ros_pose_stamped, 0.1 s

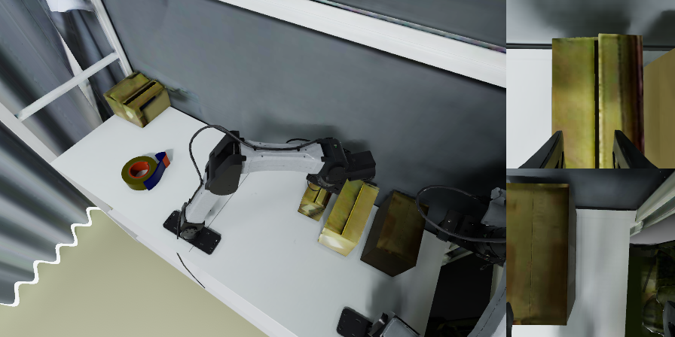R 244 -346 269, 46 0 -89, 0 -100 0, 98. L 313 -6 151, 46 9 -88, 1 -100 -9, 33. Camera -173 -26 851, 49 28 -83, 49 -87 0
right_pose: {position: {x: 0.2436, y: -0.3456, z: 0.2687}, orientation: {x: -0.972, y: -0.002, z: -0.236, w: 0.001}}
right_gripper: {position: 0.0978}
left_pose: {position: {x: 0.3132, y: -0.0062, z: 0.1511}, orientation: {x: -0.970, y: 0.004, z: -0.239, w: 0.046}}
left_gripper: {position: 0.0327}

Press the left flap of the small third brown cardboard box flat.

right_pose: {position: {x: 0.2434, y: -0.3453, z: 0.2687}, orientation: {x: -0.972, y: -0.002, z: -0.237, w: 0.001}}
right_gripper: {position: 0.0982}
left_pose: {position: {x: 0.3160, y: -0.0108, z: 0.1334}, orientation: {x: -0.972, y: -0.004, z: -0.234, w: -0.002}}
left_gripper: {position: 0.0296}
